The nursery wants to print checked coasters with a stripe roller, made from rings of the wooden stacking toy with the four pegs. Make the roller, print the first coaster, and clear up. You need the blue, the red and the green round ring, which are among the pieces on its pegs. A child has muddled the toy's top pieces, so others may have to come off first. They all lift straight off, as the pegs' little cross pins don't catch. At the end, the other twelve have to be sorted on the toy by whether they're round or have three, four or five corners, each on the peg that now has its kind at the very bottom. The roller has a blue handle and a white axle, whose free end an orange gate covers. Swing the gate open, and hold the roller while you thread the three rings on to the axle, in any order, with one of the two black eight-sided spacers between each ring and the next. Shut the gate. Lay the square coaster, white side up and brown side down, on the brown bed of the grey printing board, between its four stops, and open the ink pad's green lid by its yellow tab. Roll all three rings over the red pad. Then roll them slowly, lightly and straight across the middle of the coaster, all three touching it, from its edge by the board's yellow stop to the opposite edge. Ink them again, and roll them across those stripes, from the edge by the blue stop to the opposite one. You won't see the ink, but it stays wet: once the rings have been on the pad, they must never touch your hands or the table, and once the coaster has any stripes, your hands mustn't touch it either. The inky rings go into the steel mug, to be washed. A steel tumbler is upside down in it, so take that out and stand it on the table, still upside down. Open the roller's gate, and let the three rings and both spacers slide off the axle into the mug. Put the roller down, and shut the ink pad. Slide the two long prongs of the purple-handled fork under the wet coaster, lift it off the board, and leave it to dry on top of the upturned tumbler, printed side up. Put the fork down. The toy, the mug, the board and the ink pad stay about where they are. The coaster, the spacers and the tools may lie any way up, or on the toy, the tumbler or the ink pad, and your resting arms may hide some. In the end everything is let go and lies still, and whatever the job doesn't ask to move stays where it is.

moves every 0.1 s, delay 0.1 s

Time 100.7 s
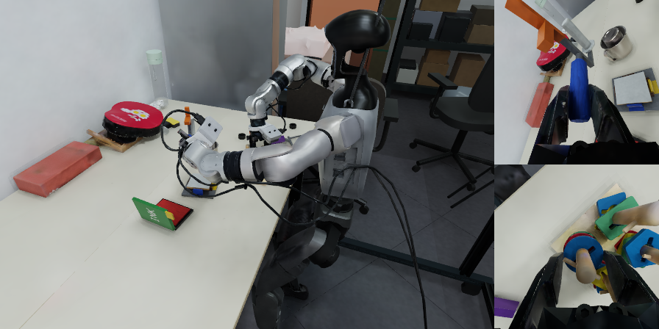C535 R513648467514597480418500443045e540581503 L458611431469535588570571496020e515587372

R500480497
R500480498
R501480498
R501480497
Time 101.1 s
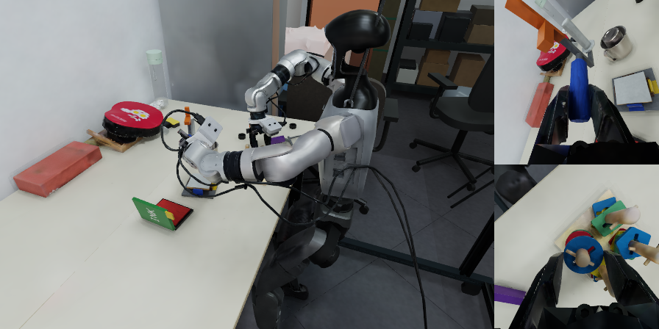C535 R513641467513597480418500443045e542577503 L458611431469535588570571496020e515587372

R501480497
R501480497
R501479498
R501479498
